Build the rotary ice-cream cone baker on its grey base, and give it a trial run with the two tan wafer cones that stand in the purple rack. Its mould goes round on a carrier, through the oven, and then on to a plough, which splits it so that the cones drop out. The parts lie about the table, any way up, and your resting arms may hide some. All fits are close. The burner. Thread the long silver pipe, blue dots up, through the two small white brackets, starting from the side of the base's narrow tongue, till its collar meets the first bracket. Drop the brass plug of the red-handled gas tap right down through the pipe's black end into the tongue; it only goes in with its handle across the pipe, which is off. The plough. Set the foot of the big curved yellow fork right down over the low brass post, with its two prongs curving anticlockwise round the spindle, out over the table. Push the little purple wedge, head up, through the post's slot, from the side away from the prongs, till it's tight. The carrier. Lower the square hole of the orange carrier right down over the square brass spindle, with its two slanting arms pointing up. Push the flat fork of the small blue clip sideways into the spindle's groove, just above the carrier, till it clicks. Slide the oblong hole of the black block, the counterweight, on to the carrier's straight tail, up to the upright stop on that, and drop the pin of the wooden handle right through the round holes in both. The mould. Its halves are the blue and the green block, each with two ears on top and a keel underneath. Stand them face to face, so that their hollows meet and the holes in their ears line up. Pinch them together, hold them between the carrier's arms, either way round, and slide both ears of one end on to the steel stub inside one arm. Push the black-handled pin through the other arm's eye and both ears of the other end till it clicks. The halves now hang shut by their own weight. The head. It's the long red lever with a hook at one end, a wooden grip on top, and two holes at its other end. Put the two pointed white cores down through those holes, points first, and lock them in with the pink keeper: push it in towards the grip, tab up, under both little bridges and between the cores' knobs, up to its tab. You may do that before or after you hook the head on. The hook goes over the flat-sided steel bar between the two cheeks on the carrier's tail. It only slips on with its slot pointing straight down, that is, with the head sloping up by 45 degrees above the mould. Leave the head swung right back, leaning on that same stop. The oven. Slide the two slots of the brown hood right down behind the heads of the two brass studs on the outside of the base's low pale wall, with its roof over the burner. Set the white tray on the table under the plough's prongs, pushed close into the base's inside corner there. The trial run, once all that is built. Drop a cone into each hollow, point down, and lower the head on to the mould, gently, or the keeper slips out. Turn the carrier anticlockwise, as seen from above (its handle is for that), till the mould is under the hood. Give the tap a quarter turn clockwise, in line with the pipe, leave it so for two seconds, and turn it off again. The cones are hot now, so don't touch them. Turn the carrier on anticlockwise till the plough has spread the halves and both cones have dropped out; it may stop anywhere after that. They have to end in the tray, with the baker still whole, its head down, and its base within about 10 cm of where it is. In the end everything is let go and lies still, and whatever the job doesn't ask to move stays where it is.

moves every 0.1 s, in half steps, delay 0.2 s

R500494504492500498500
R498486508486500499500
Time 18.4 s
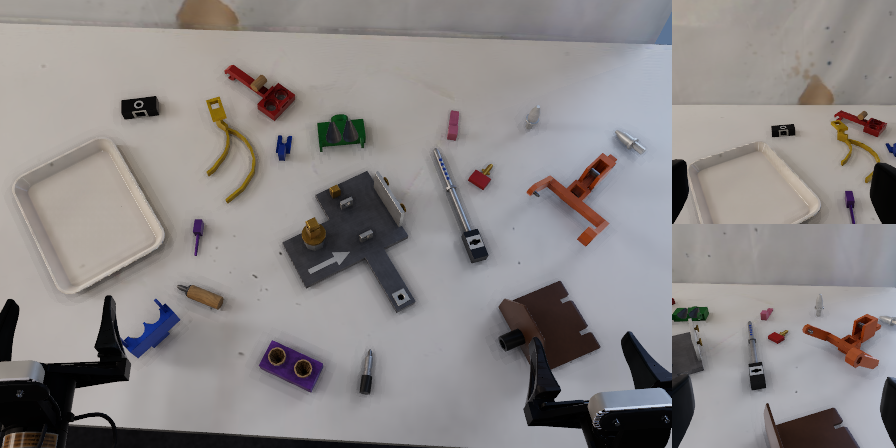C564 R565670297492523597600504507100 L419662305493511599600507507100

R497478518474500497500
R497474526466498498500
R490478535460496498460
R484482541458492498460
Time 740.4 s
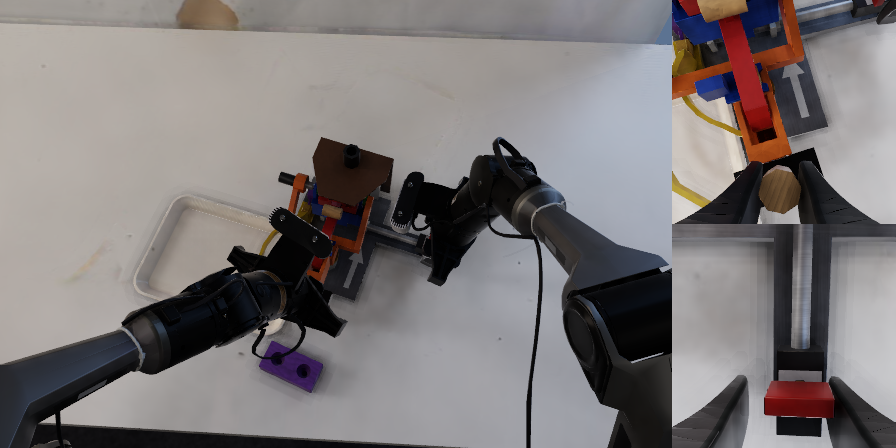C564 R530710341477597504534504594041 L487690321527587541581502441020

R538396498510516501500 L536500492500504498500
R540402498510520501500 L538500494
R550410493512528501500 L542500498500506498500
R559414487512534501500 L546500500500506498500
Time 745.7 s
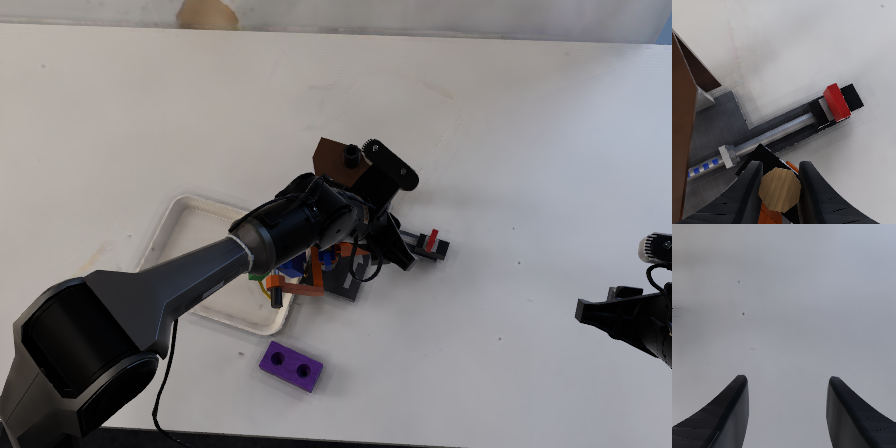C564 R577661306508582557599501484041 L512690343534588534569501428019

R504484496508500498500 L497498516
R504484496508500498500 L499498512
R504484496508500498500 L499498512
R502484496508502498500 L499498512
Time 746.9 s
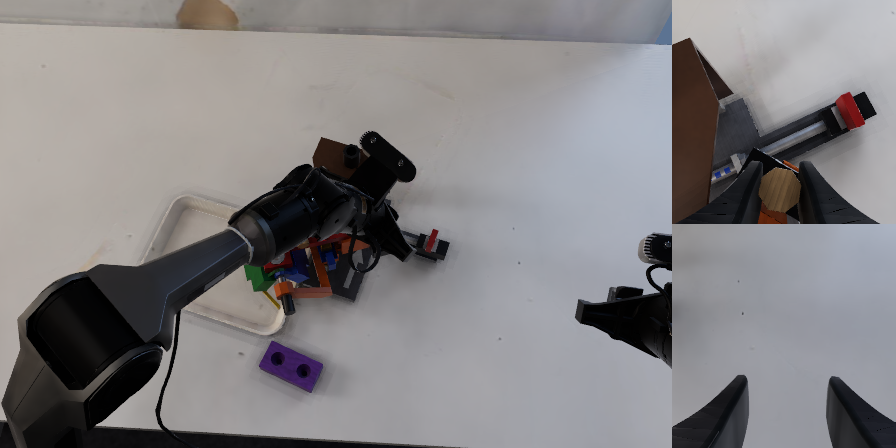C564 R577661306508582557599501485041 L512690345534587534569501428019

R502484496508502498500 L500498506
R502484496508502498500 L500498506
R502484496508502498500 L500500506
R504484496508500498500 L500498506
R504484496508500498500 L500498506
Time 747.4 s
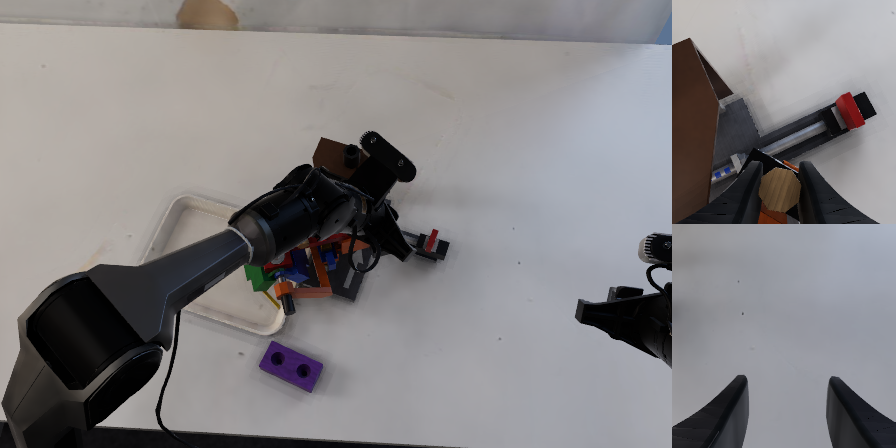C564 R577661306508582557599501484041 L512690345534587534569501428019

R502484496508500498500 L500498506
R502484496508500498500 L500500504
R502484496508500498500 L500500504
R504484496508502498500 L500498504502500500514
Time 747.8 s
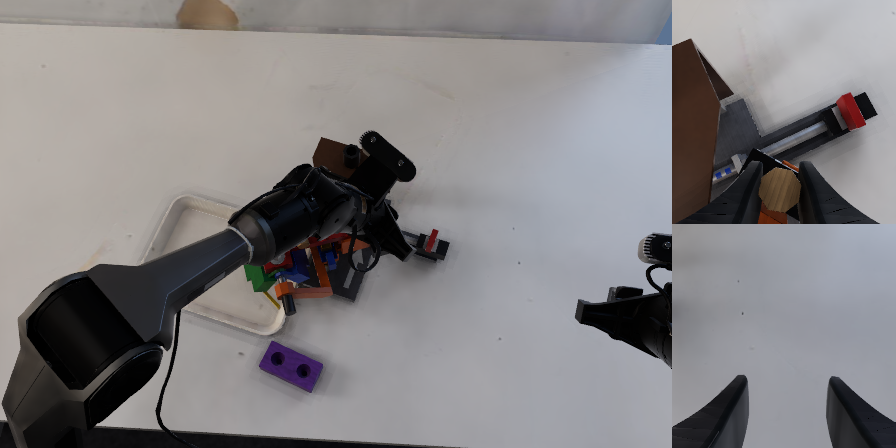C564 R577661306508582557599501485041 L512690345534587534569501428019

R502484496508500498500 L500500504502500500508
R502484496508500498500 L502498502
R502484496508500498500 L506492500
R502484496508502498500 L506490498
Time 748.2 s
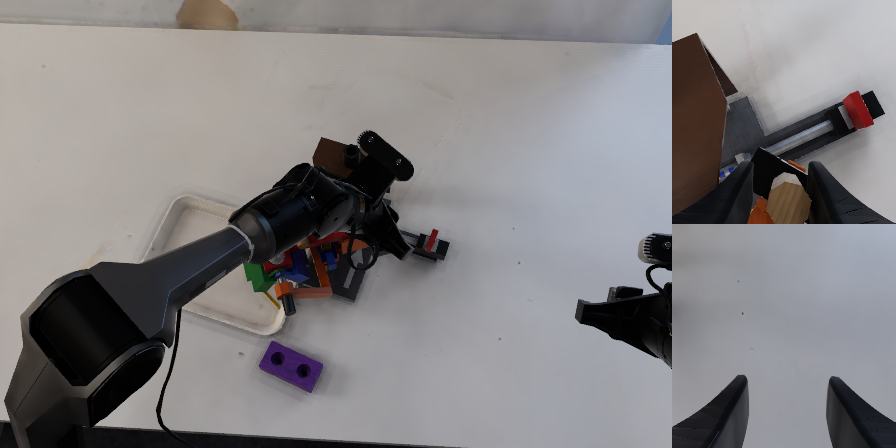C564 R577661306508582557599501485041 L511691346533588534570501429028

R502484496508502498500 L506490498
R504484496508502498500 L506490498
R504484496508500498500 L497468488
R504484496508500498500 L489448481
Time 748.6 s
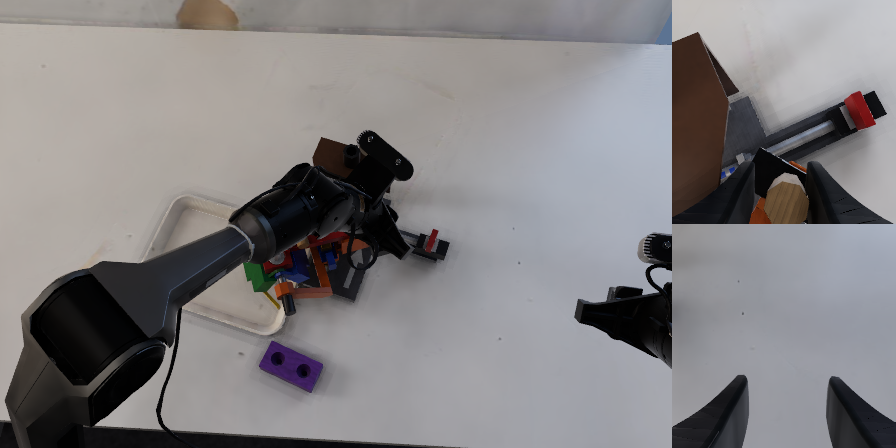C564 R577661306508582557599501484041 L511691346533588534570501429028

R502484496508500498500 L467428482498492492500
R504484496508500498500 L449420487491484488500
R504484496508500498500 L436434495485474483500
R504484496508500498500 L430450502479466479500
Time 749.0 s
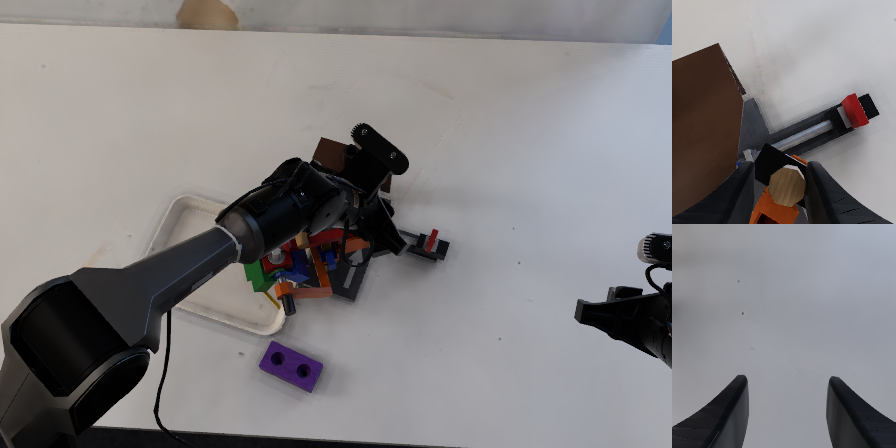C564 R577661306508582557599501485041 L507683346535587536572499431028

R502484496508502498500 L432474498475464479500
R502484496508502498500 L435488491471464480500
R502484496508502498500 L437498485469466480500
R504484496508500498500 L441502483469466480500
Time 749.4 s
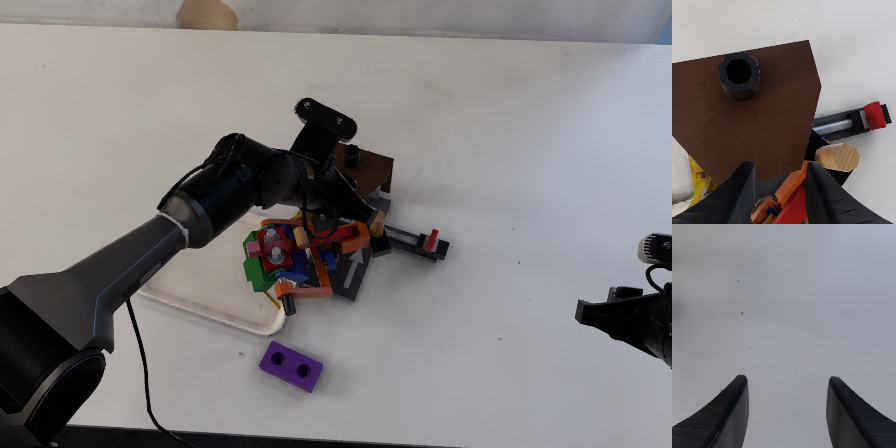C564 R577661306508582557599501485041 L495678349537587533584485448028

R504484496508500498500 L443504481469466480500
R504484496508500498500 L447502479469466480500
R504484496508500498500 L451500477471464478500
R504484496508500498500 L453498474471464476500
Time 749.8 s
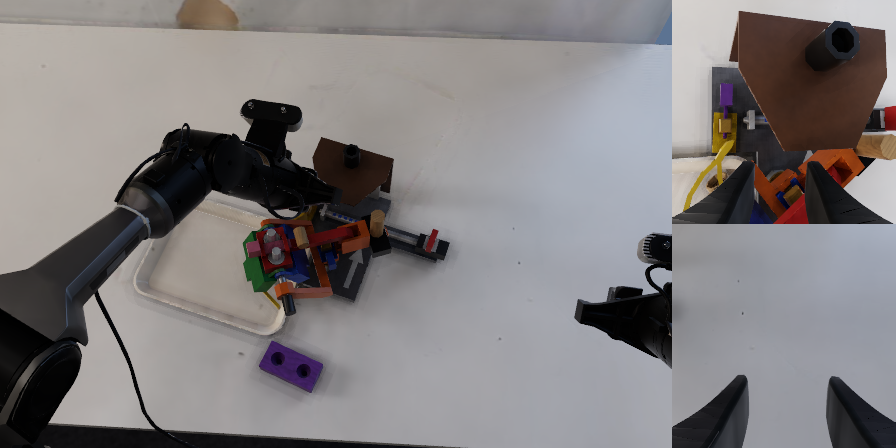C564 R577661306508582557599501485041 L483680349539588527590469469028

R502484496508502498500 L457496476473466475500
R502484496508502500500 L459494476473466473500
R502484496508502500500 L463490476473466473500
R502484496508500498500 L465488476475466473500
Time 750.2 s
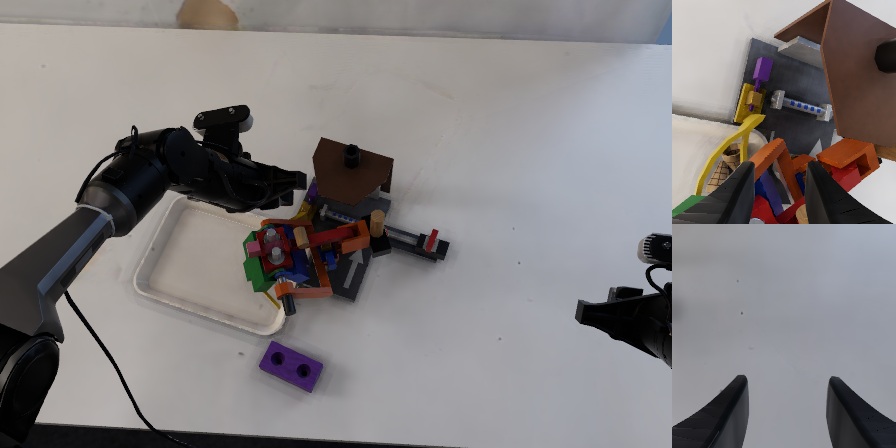C564 R577661305508582557599501485041 L474682348544587523590456494028

R502484496508500498500 L467486478476466471500
R502484496508500498500 L469484478476466471500
R502484496508500498500 L471482480478466469500
R502484496508500498500 L473480479478466469500
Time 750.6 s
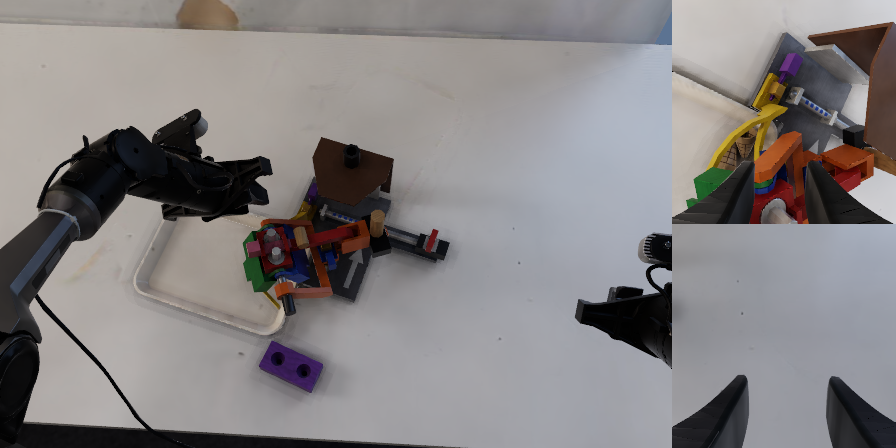C564 R577661305508582557599501485041 L466681347551583523582445518028

R502484496508500498500 L473478479480466467500
R502486498506500498500 L475476481480466467500
R502492498 L475476483482466467500
R502494500 L477474485484466467500
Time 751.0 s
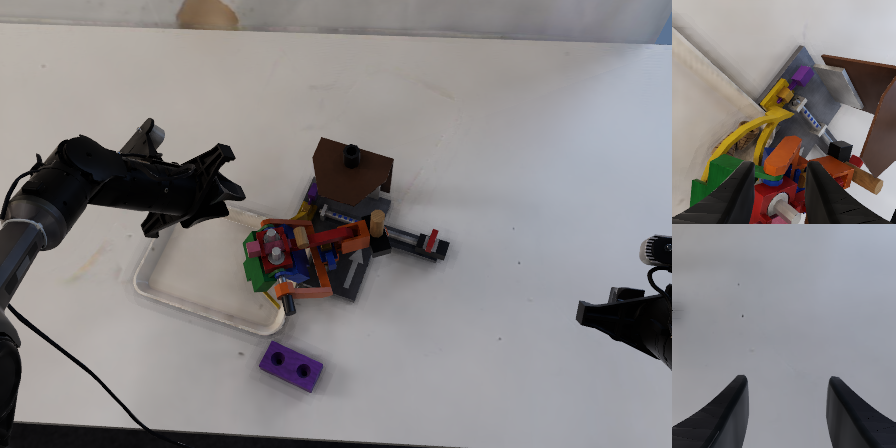C564 R577659305509581558599500485041 L459680347558577527566437541028

R502496500 L477478485484466465500
R502496500 L477482483482468465500
R502496500 L483502475478470467500
R502496500 L488518467474472469500
